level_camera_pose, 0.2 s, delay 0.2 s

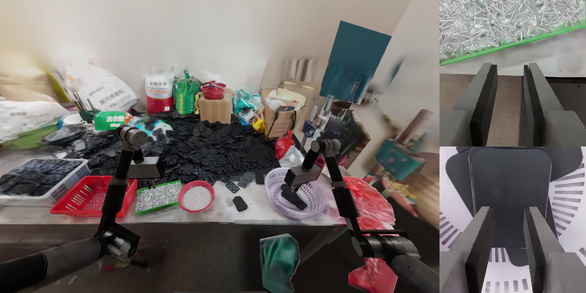R 400 640 455, 1 100 -1, 96 0 27, 15. L -316 538 403, 1 100 0, 100 0 3, 14. Base. Camera 716, 0 61 80, 100 0 0
R600660364501600499596500527015 L421634351501600500600500503014 B500500500

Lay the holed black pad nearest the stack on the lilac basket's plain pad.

R600657364501600499596500527013 L421634351501600500600499503014
